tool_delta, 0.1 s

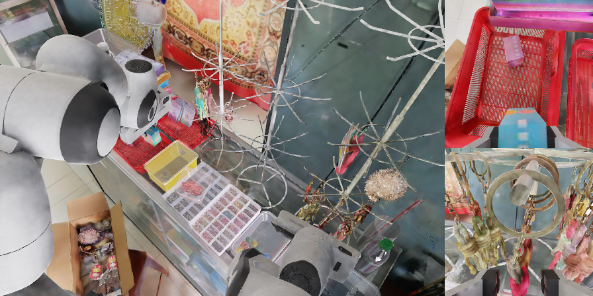R 249 730 311, 41 67 62, 83 0 -55, 35. L -247 752 674, -11 99 9, 58 -1 82, 27. Camera 888, 0 78 62, 100 0 0

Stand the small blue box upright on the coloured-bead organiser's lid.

R500500500500500500499 L449458461499500517496
